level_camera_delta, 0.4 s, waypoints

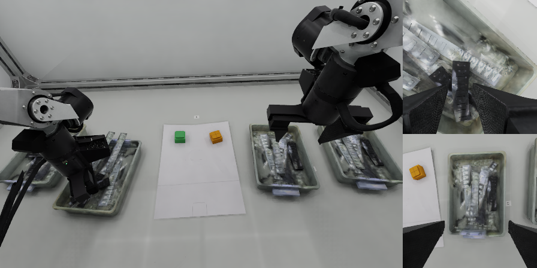R 197 309 273, 1 99 17, 100 0 -8, 87. L -273 422 234, 0 100 1, 52 1 -85, 37. Camera 456, -2 73 68, 100 3 0

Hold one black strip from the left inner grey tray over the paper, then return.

R500500500500500500501 L500503500500500500475
